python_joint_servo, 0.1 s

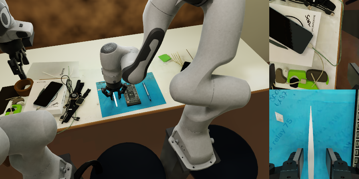R joints -23 30 54 -147 -60 152 39, 311 -34 24, 0 -1 -100, 0 -100 1, 28. L joints 0 -40 0 -155 1 112 45, 319 312 304, -5 2 -100, -100 1 5, 85. Camera -337 37 849, 62 -17 -76, -26 -96 0
right.servo_j([-0.399, 0.517, 0.940, -2.561, -1.045, 2.651, 0.683])
right.gripper.move(0.028)
left.servo_j([-0.002, -0.704, -0.007, -2.699, 0.017, 1.951, 0.782])
left.gripper.move(0.085)

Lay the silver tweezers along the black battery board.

right.servo_j([-0.501, 0.466, 1.063, -2.585, -0.942, 2.632, 0.607])
right.gripper.move(0.029)
